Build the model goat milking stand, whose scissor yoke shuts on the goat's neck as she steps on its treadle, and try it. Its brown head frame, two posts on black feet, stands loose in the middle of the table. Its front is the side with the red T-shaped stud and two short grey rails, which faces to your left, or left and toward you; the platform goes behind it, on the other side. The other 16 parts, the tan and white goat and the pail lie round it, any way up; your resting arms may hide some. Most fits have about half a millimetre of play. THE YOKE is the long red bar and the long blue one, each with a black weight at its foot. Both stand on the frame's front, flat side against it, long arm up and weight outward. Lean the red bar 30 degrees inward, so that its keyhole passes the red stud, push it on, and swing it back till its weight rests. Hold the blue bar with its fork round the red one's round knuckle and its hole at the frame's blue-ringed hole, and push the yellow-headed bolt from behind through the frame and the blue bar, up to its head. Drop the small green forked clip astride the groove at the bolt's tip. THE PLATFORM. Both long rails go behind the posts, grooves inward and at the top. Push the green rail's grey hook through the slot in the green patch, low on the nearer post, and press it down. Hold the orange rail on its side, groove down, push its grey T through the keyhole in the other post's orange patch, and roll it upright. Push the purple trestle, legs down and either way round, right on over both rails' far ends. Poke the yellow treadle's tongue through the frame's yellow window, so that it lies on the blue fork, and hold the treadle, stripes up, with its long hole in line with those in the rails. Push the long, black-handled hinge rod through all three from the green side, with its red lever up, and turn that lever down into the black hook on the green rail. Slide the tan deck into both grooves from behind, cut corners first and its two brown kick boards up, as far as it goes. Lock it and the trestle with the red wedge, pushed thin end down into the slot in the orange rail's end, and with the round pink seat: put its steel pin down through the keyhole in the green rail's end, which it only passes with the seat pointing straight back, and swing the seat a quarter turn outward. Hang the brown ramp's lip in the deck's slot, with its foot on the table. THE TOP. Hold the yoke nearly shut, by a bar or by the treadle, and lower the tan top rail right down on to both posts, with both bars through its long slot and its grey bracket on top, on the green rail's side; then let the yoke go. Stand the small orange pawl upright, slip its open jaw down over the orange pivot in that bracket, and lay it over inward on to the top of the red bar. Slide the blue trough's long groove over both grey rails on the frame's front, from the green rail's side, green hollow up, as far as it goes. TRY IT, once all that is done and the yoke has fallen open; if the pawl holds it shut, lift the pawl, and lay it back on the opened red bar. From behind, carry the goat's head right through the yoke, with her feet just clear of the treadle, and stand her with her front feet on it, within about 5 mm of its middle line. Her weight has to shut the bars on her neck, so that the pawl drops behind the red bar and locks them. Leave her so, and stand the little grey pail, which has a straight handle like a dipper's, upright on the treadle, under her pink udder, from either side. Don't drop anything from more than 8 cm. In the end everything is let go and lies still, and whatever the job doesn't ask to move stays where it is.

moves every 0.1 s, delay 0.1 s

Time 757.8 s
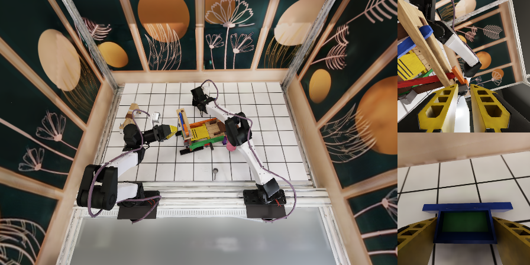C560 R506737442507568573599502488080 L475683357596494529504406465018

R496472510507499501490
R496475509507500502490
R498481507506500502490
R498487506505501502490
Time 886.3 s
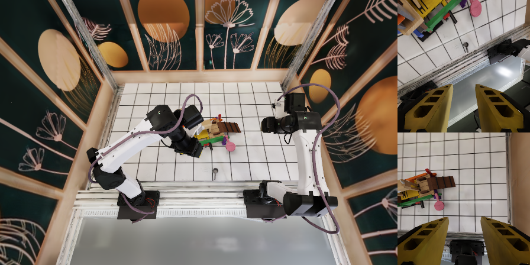C560 R578680352498589546600504498052 L493677320528596497589473463034

R513514512504507495500 L552545496539466509500
R512505511504505495500 L562548496542467499500
R512498512504505494500 L559557497536476493500
R512498512504505494500 L556564497528484490500
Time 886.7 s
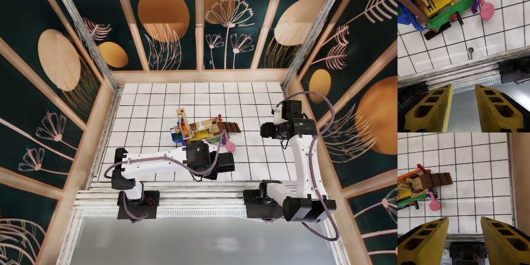C560 R579687351499589545600504495052 L507692309511595530597496476034

R511499511503505494500 L544571507520491491500
R511499511503505494500 L537574515515496492500
R511499511503504495500 L527571524512498494500
R510499511503504495500 L520566529510499495500
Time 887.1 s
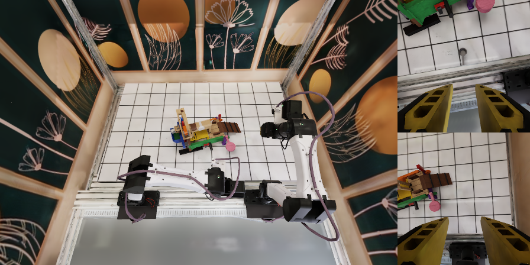C560 R580686351499589546600504494052 L516715306510590543598498482034

R509500510503504495500 L508551531509498498500
R508501507501503496500 L497539530509498502500
R505502505 L497523521508499502500
R502502503 L499513515508501502500
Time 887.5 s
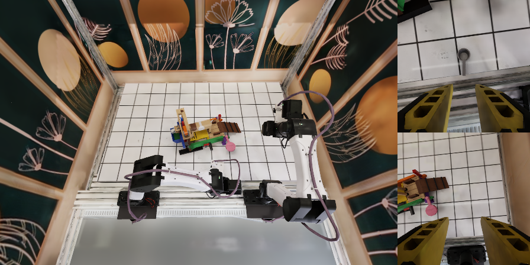C560 R582686353504587549600500491052 L516730312509589544599498485034

R500502502 L501509512508501502500
L500508511508501502500
L499508511508501503500
L498508511508501503500
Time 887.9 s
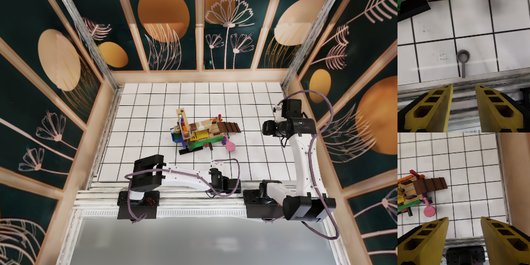C560 R583686354506588548600499491052 L517731313510589544599497485034

L498507510507500503500
L498504508506500502500
L500501505504500500500
L500499503
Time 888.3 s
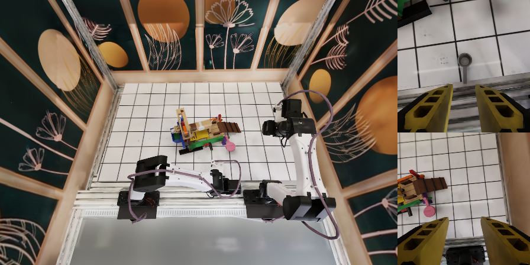C560 R583686354506588548600499491052 L516733315508587549599500484034

hold
hold
hold
hold
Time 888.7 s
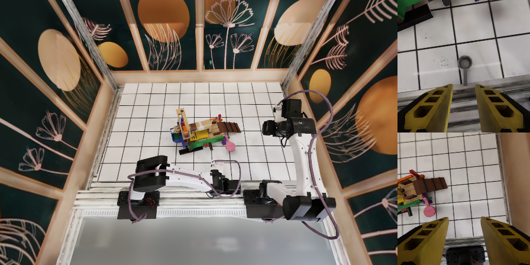C560 R583686354506588548600499491052 L516733316508586551599500484034

L504504501499500498500
L508509504499500497500
L507514507
L505518508499499498500
L502517507
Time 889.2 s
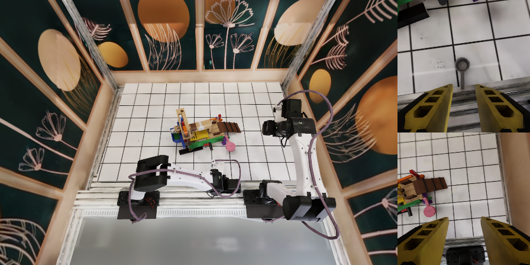C560 R583686354506588548600499491052 L517735317510586551599498484034

L501514504499500500500
L502510503
L502510503
L500510503499500501500
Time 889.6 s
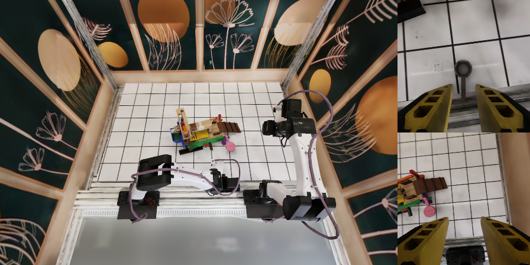C560 R583686354506588548600499491052 L517738319510586551599498485034

L499509503
L499507501
L499505500
L500504500
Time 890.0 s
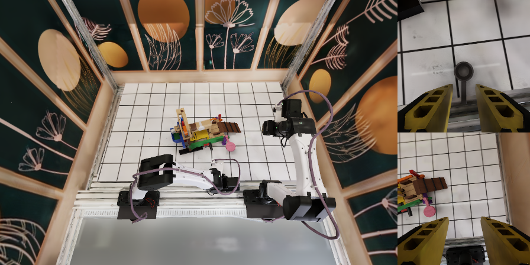C560 R583686354506588548600499491052 L517740320509586551599499485034

L500504500
L500504500
L500503499
L500502499
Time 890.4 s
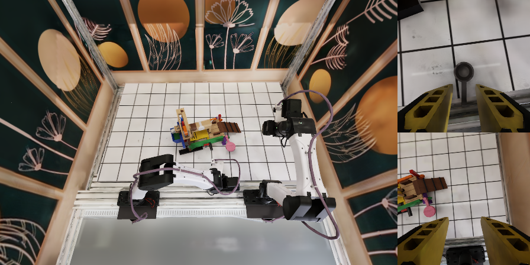C560 R583686354506588548600499491052 L517740320509586551599499485034

hold
hold
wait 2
L500501499499500500466
L500501499499500500466
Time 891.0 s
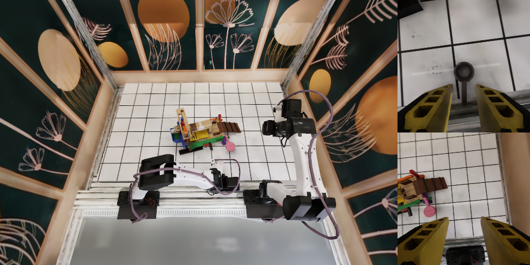C560 R583686354506588548600499491052 L517741320509586551599499485023

L500500499499499500489
L500500499500499500495
L500500499500500500495
L500500499500500500495
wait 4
L499497499500500501494
L497494499
L496492499499500502494
L494489499499500503494
L497479499500500502494
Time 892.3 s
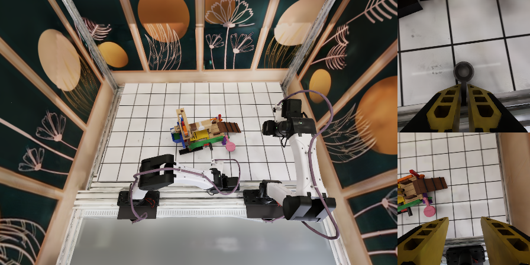C560 R583686354506588548600499491052 L517741320508586550599499485006

L501469500500499499494
L504470500
L504473501500500497494
L502477501
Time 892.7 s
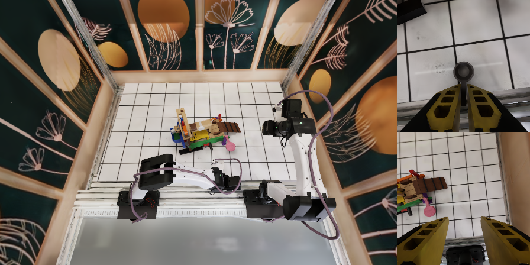C560 R583686354506588548600499491052 L517739320506587550599502485006

L502478501501500497494
L504478502501499496494
L505478502501499496494
L505479502501500495494
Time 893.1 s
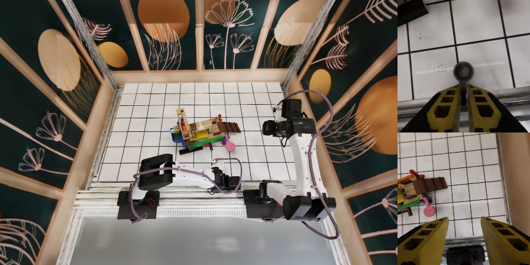C560 R583686354506588548600499491052 L516738320505587549599503485006

L502485502501500497494
L500494501
L499501501
L499503501
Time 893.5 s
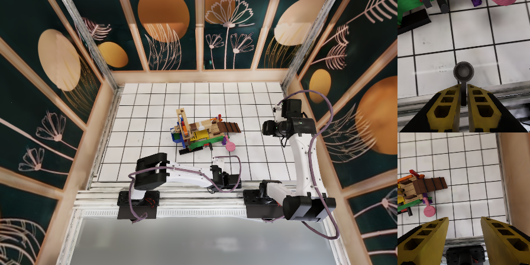C560 R583686354506588548600499491052 L517732320509587549599499485006

L500503501
L500503501
L500503501
L500503501
L500502501
L500502501
L500502501
L500502501
L492490504501497504494
L484477507501495508494
L483463525501487506494
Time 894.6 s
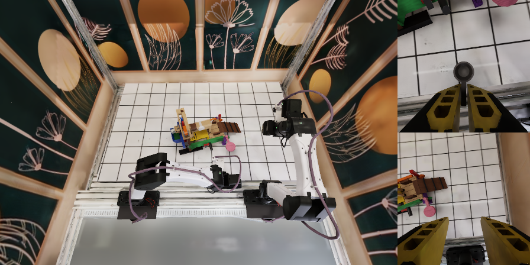C560 R583686354506588548600499491052 L517731320507587550599500485006

L482456541501481505494
L481464559502477502494
L480477567502476501494
L477500562501481502494
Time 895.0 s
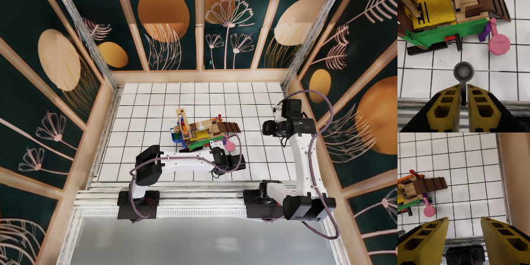C560 R583686354506588548600499491052 L516716336500585552600497505006

L479514556501485503494
L482518538500491503494
L489518525500496502494
L497512512
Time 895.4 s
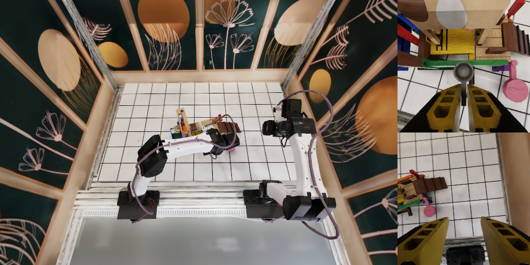C560 R583686354506588548600499491052 L508718353488585551597499524006

L501509504
L501510499499502502494
L501510498499502502494
L501509497499502502494
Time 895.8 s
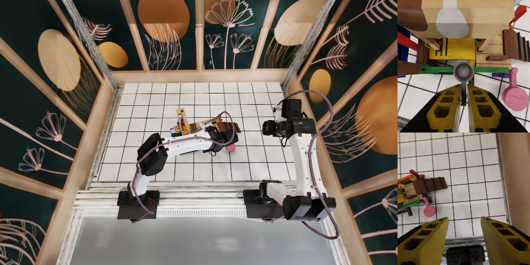C560 R583686354506588548600499491052 L507718357488585552597498526006

L501509497499503502494
L501508498
L500507499
L500505499
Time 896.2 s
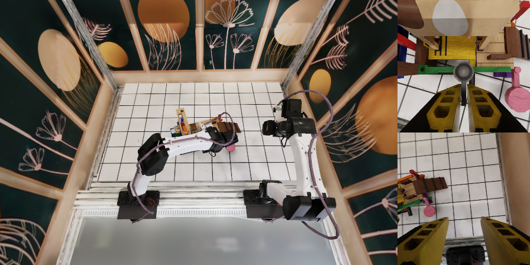C560 R583686354506588548600499491052 L507719357488585552597499525006

L500502499
hold
hold
hold
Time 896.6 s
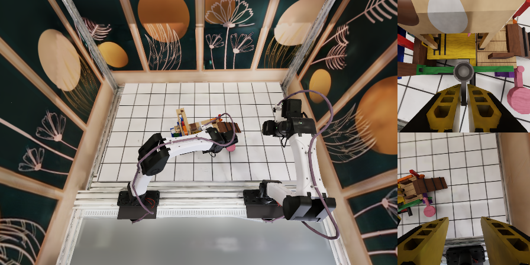C560 R583686354506588548600499491052 L507721357487585551597500524006

L501500503
L501501506499500498494
L500502510
L500503513498500497494
L498505516498500497494
L497506517497500498494
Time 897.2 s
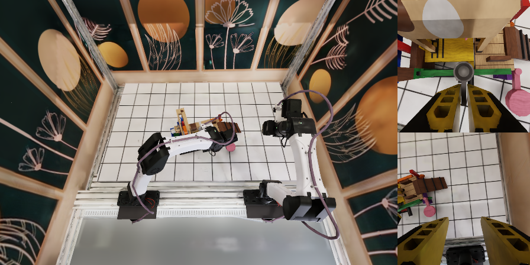C560 R583686354506588548600499491052 L507721359489585552597499523007

L498508516497500498494
L498509516
L499507516
L500505516498501499494
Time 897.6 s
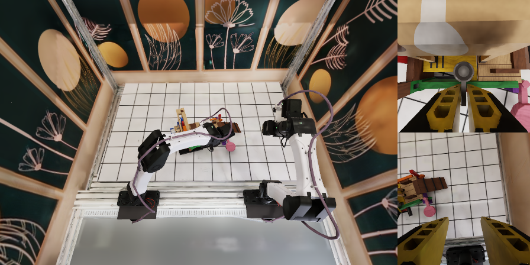C560 R583686354506588548600499491052 L505723364488585551597499524007

L500504515
L502502516
L504498516499500497494
L504496516500499496494
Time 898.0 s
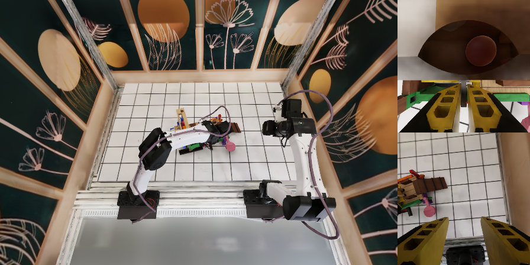C560 R583686354506588548600499491052 L503725368486586550597502523006

L505496512500499496494
L506497508500499496494
L507497505499499496494
L507496505499499496494
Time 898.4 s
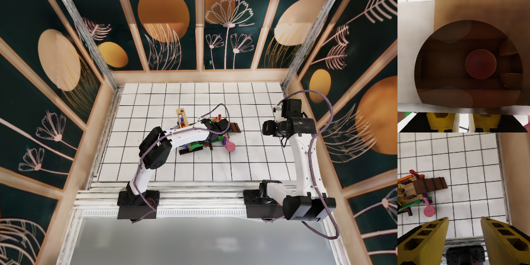C560 R583686354506588548600499491052 L503725371486586550597502524007

L507497505499499496494
L506497504499499496494
L505497503500499497494
L503497502
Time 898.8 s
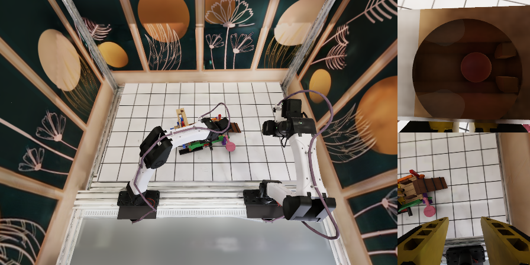C560 R583686354506588548600499491052 L504725371487586549597501524007

L502497501
L501498500
hold
hold
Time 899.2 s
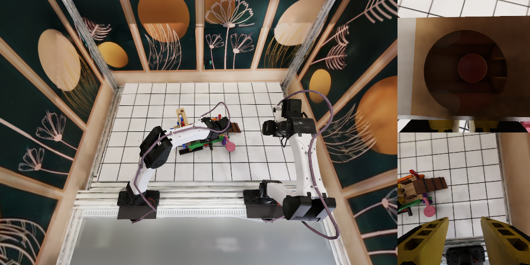C560 R583686354506588548600499491052 L505725372488586549597499524007

L501500501
L502501501
L502502501
L501504501
L500503500
L500502500
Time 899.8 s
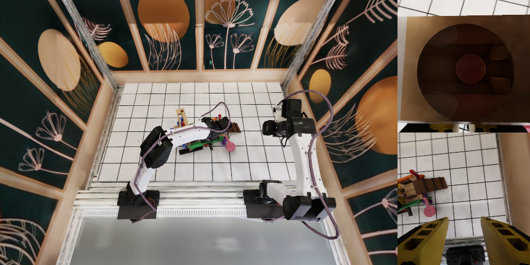C560 R583686354506588548600499491052 L505725372488586549597499524007

hold
hold
hold
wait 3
L499502500
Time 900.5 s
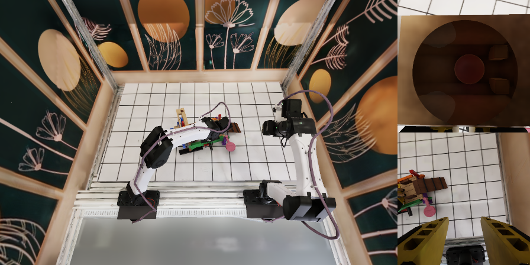C560 R583686354506588548600499491052 L505725372489586549597499525007

L499502500
L499502499
L499502499
L499502499
L499502499
L499501499
L499501499
hold
L497501499499500501514
L496502499499500501508
L496498495499500502505
L495493491498500502500
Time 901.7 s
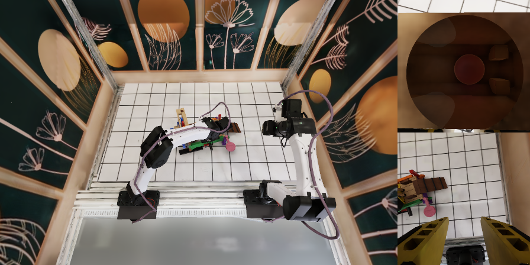C560 R583686354506588548600499491052 L505725372489586549597499525015

L496485488
L495478485498499503500
L497470482
L500462481
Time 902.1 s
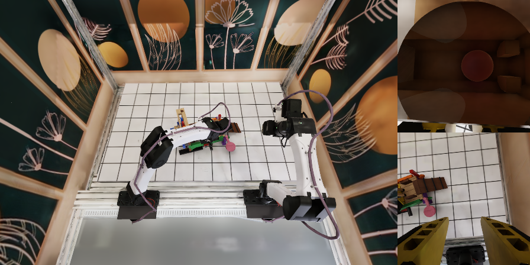C560 R583686354506588548600499491052 L504725370486587548597501526014

L502459476501498500500
L501457470
L503456463502498499500
L505456459502499498500
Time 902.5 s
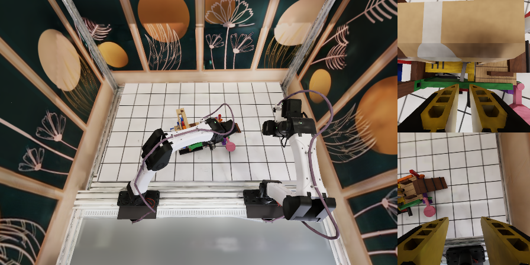C560 R583686354506588548600499491052 L507720363485587547596503527014

L507457463503500497500
L508459470504501496500
L502465482503501496500
L496469491503500497500
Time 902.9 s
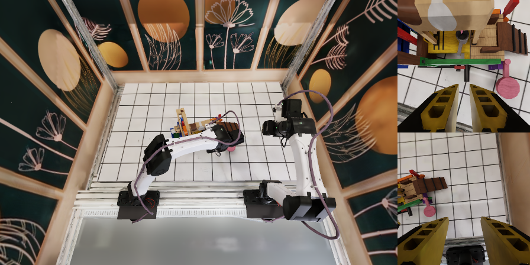C560 R583686354506588548600499491052 L512715352487587548597502524014

L493471497503499497500
L493472498502499497500
L493473499502499498500
L493473499502500498500
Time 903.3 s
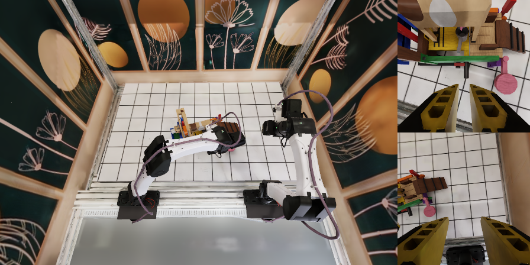C560 R583686354506588548600499491052 L512714351487587548597501525014

L495475499502500497500
L496483500
L498494500
L500502500
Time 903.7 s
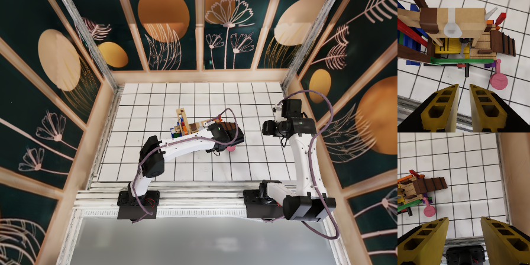C560 R583686354506588548600499491052 L511707351490586550597497525014

L501505500
L501505501
L501505501
L502505500
L502505500
L501505500
L501505501
L501505501
L501504500
L496494486499499504500
L491484472497498508500
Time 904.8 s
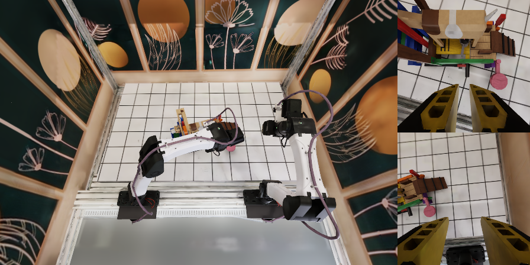C560 R583686354506588548600499491052 L511706351489586549597498525014

L483462466498500506513
L476445464499503503513
L453438476499505502520
L436429488499506499514
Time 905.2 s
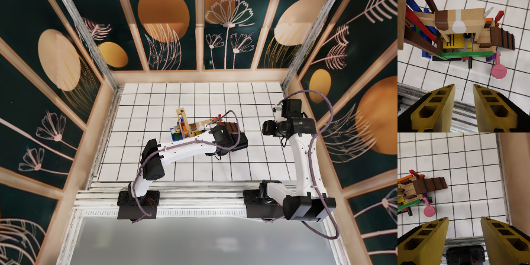C560 R583686354506588548600499491052 L509698342487586549597502523030

L420431492499507499521
L408444492497509503514
L406467487495511507521
L410482483493513508514
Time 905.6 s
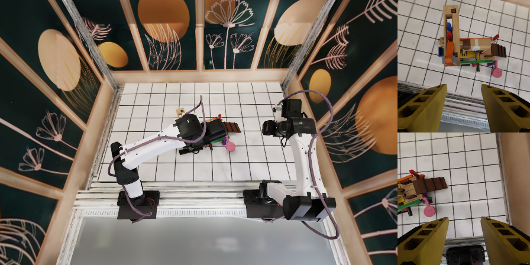C560 R583686354506588548600499491052 L489676342496585552598493519057

L416498483492514506517
L420509484492514503510
L428520491493514500505
L441524500495515496500
